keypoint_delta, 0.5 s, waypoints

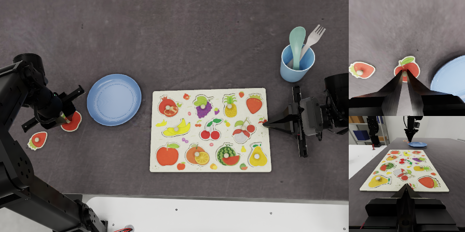R 123 829 264, -93 37 2, 2 0 100, 0. L -393 823 299, 0 100 -1, 83 0 56, 11. Camera 842, -12 93 34, 99 13 0

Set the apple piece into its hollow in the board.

R501503499504509502505509502 L513452497490500490508500503
